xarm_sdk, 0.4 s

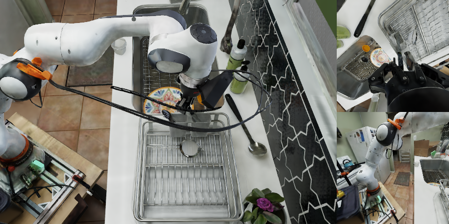R 546 436 179, -5 -2 -100, -1 -100 2, 46. Camera 752 -11 965, -27 43 -86, 84 54 0
arm.set_servo_cartesian([546.1, 436.2, 178.7, 178.8, 3.0, -0.8])
arm.set_gripper_position(444)

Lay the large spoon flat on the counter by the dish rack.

arm.set_servo_cartesian([551.0, 440.1, 181.3, 179.8, 1.8, -0.6])
arm.set_gripper_position(442)
